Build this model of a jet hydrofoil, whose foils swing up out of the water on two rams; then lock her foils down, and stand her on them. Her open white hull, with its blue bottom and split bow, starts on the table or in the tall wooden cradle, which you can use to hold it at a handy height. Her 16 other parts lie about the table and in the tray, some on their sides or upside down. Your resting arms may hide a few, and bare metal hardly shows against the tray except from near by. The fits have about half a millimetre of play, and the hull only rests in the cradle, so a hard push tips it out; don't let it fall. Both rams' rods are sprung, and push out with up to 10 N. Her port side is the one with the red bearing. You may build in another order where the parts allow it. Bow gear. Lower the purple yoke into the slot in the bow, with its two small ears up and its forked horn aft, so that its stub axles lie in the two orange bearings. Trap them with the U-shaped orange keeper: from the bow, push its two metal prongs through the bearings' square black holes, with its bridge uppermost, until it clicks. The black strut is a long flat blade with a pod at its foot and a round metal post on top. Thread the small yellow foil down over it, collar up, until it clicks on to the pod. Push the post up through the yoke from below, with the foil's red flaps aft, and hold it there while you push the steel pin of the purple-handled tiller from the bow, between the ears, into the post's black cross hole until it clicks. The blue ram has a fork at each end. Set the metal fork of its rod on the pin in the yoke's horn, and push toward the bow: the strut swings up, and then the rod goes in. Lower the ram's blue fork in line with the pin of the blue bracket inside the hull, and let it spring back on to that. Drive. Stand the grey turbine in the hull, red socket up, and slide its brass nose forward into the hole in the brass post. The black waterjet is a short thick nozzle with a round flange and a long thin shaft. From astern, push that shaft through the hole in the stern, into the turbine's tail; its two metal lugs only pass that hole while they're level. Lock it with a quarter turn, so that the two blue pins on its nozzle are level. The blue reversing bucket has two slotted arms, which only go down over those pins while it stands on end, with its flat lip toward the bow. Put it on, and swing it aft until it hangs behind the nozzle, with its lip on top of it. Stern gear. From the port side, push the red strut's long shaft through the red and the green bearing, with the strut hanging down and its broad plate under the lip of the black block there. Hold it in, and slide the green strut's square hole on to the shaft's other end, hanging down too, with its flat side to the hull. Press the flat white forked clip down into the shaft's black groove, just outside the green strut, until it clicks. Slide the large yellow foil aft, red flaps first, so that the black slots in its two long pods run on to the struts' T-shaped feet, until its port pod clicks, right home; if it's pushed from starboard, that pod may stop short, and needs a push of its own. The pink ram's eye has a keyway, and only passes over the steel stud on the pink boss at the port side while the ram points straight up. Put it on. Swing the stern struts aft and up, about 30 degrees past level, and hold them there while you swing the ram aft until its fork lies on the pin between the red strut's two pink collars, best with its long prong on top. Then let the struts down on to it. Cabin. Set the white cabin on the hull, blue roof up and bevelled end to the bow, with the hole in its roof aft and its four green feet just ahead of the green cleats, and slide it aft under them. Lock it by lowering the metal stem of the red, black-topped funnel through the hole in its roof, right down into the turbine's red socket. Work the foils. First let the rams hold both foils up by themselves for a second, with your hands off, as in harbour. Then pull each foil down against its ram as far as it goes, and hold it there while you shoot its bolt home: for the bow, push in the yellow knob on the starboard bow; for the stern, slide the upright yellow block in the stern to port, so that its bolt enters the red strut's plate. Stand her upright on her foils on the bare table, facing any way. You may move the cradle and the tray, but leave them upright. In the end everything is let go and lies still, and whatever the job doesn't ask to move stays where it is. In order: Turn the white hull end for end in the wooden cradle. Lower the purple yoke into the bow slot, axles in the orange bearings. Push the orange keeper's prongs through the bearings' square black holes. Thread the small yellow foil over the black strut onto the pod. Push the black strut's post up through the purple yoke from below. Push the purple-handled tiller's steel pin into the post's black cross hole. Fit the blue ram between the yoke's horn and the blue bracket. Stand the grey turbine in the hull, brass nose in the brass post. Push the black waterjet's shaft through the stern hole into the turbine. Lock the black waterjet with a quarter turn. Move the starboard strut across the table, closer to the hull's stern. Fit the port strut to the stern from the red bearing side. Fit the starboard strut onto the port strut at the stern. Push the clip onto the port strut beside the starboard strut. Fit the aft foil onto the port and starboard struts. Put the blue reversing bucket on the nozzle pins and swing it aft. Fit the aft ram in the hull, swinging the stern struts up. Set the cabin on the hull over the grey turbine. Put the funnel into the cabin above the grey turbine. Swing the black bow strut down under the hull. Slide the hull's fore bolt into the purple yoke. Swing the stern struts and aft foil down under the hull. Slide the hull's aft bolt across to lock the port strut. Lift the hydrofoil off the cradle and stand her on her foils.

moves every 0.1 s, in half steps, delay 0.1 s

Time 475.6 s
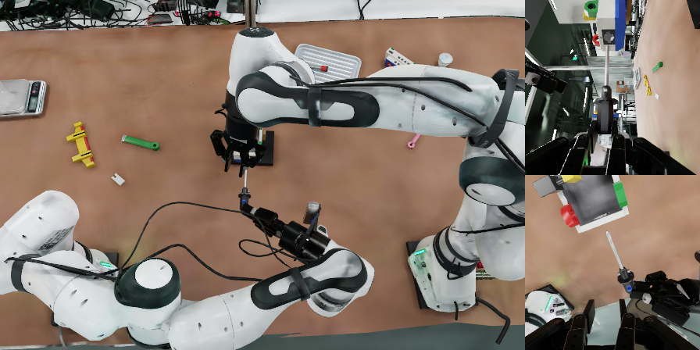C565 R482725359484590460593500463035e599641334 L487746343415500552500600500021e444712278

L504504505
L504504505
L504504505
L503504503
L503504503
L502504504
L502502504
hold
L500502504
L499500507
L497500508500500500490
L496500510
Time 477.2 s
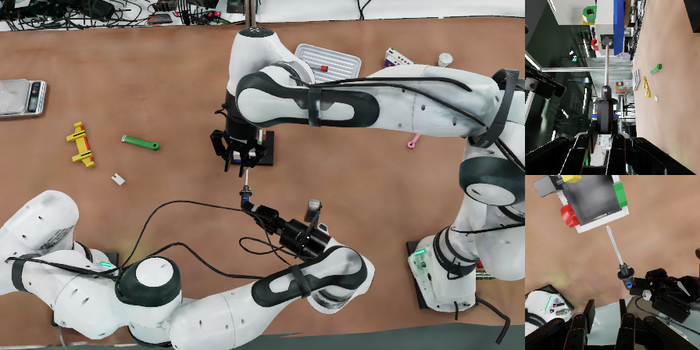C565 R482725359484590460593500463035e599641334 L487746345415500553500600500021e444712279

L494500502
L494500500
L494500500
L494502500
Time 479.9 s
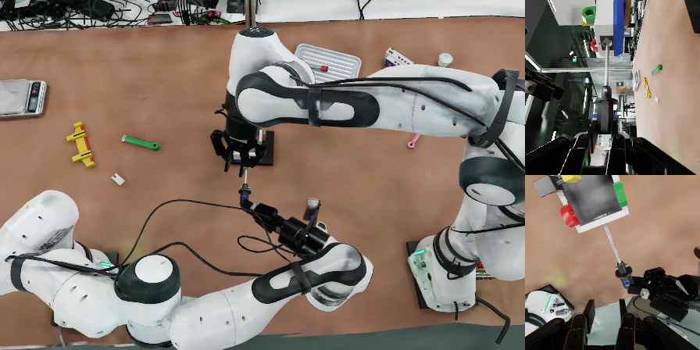C565 R482725359484590460593500463035e599641334 L487746346415500553500600500021e444710279

L502498510
L503498512
L501498513
L501498513e505490511
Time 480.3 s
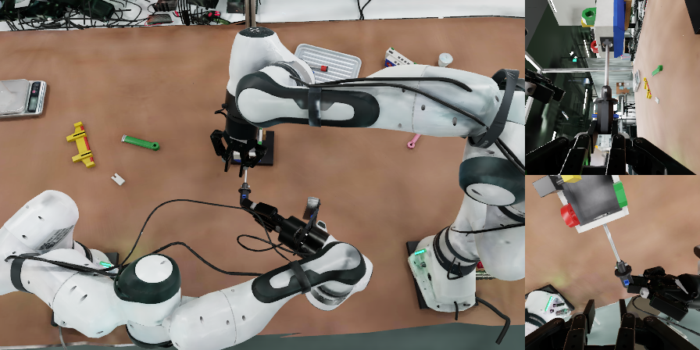C565 R482725359484590460593500463035e599641334 L487746347415500553500600500021e444710279

L501498513e505490511
L503500512
L503502512
L502502510
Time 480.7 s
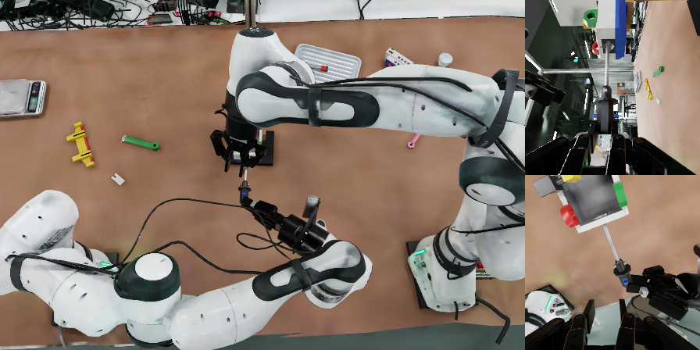C565 R482725359484590460593500463035e599641334 L487746348415499553499600500021e444709280

L503504507
L502504506
L502504506
L502504506
L502502506
L502502506
L504502505
L504502505
L503502503
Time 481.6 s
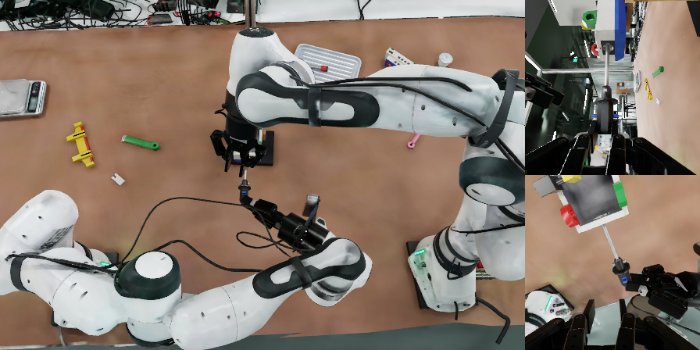C565 R482725359484590460593500463035e599641334 L486746349415499553499600500021e444709280

L504502500
L504502500
L504502500
L504502500
L504502500
L504502500
L504500500
L504500500
L504500500
L504500500
L506500500
L504500498
hold
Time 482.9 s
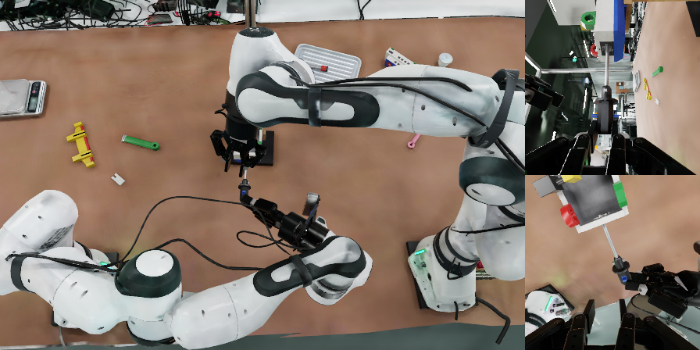C565 R482725359484590460593500463035e599641334 L487746349415500553500600500021e445709281

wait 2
L503500512
L502500525
L502500538
L503500544
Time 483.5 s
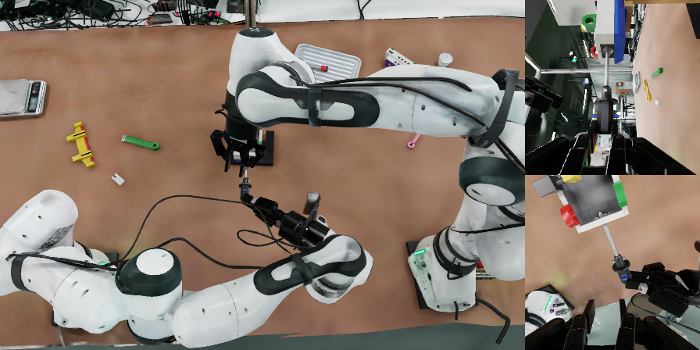C565 R482725359484590460593500463035e599641334 L487746351415500553500600500021e445709282

L502500547
L502500542
L502500532
L501498523
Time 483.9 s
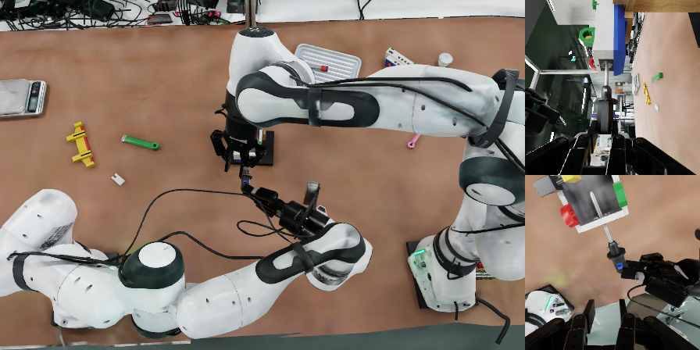C565 R482725359484590460593500463035e599641334 L487746358415501552501600500021e446709285

L502498516
L502496514
L502496514
L500496517
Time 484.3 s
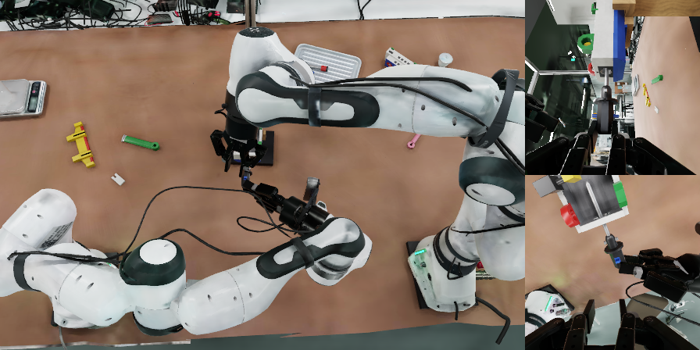C565 R482725359484590460593500463035e599641334 L487746360415501552501600500021e447709286

L501498519
L499498520
L499496520
L500496515
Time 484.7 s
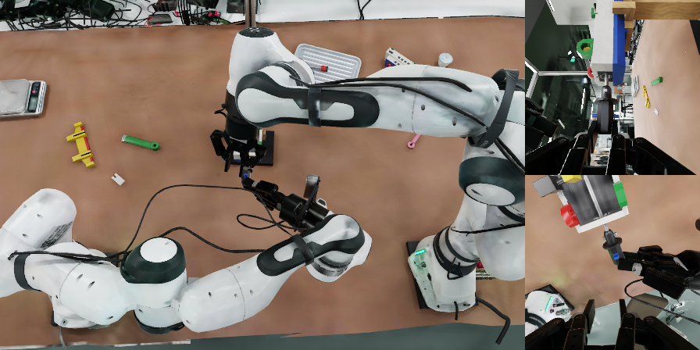C565 R482725359484590460593500463035e598641334 L488746362415501552502600500021e447709287

L500496511
L500496506
L502496504
L502496504
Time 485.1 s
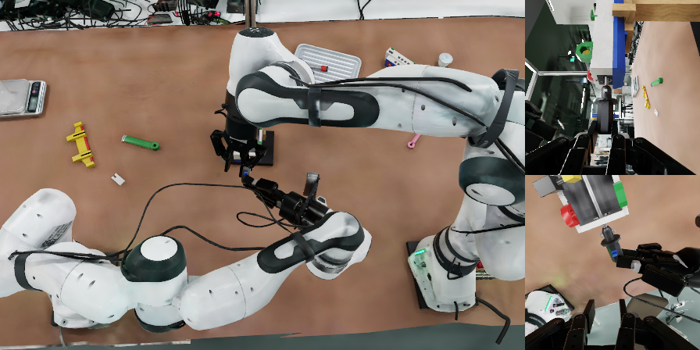C565 R482725359484590460593500463035e598641334 L487747363415501552502600500021e447709288

L502496504
L502496504
L502496504
L502496504
L501496502
L501496502
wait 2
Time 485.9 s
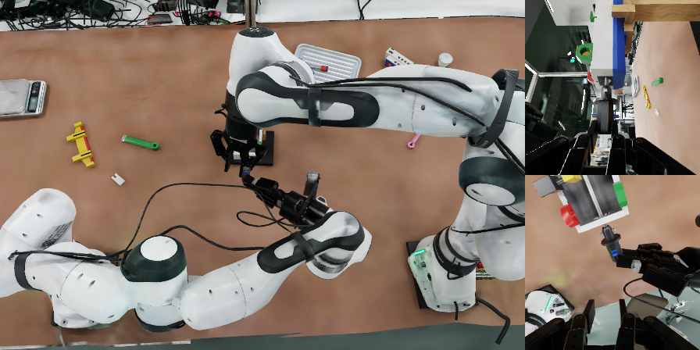C565 R482725359484590460593500463035e598641334 L488746364415501552501600499021e447709288

hold
hold
L500500500503500501490
hold
L502500499
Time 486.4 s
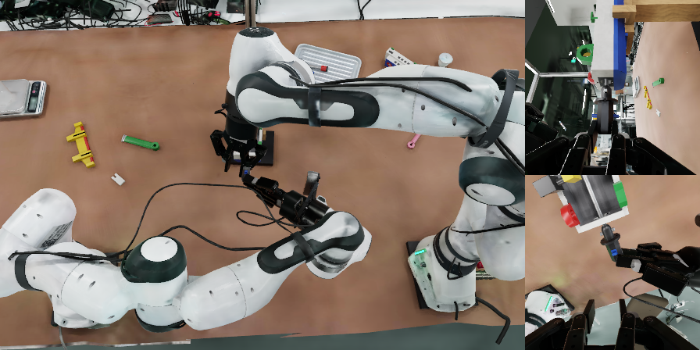C565 R482725359484590460593500463035e598641334 L488746364415500553500600500021e447709288

L502500499501498497490
hold
L502500499501496497490
hold
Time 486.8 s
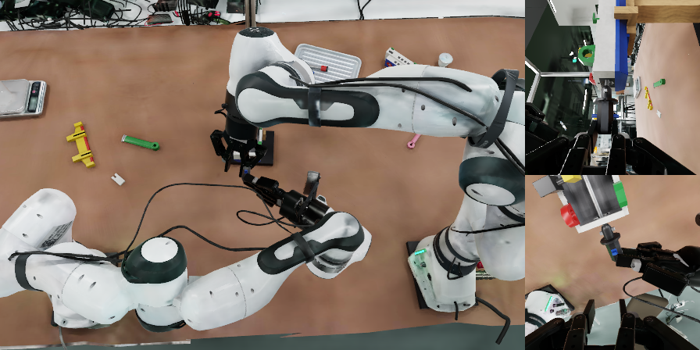C565 R482725359484590460593500463035e598641334 L488746365415500553500600501021e447710288

L501504497
L498506496
L498504496
L496504495
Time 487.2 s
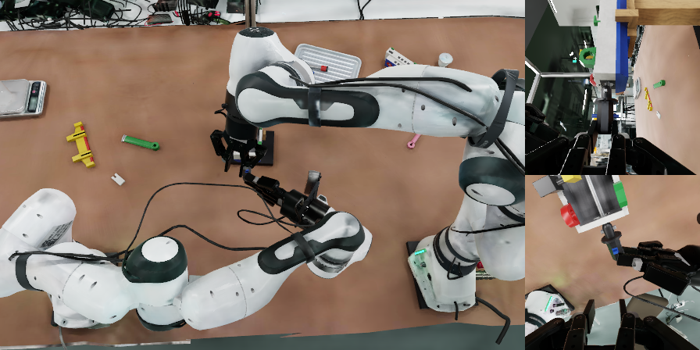C565 R482725359484590460593500463035e598641334 L488746365415500553500600501021e447710288

L496502495499494498490
L496502495499494498490
L496502495499494498490
L495502493499494498490
L495502493499494498490
L498504494
L498504494
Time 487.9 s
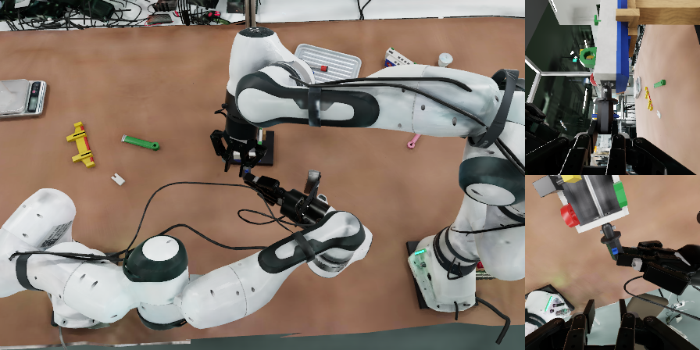C565 R482725359484590460593500463035e598641334 L488745365415500552500600502021e447711289

L498506494
L498506494
L498504494
L496504495
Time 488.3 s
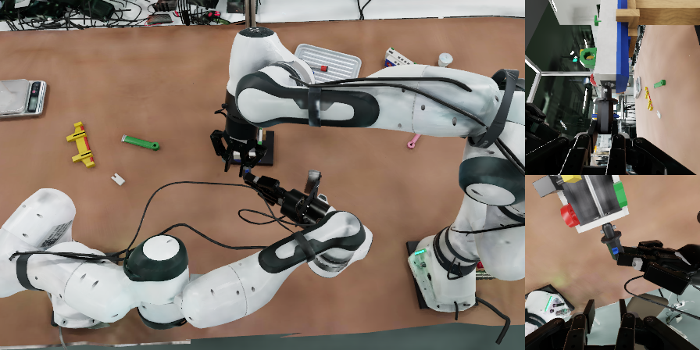C565 R482725359484590460593500463035e598641334 L488745365415499552500600502021e448711289

L495504493
L495504493
L495504493
L495504493
L495504493
L496504495
L498506496
L499506498
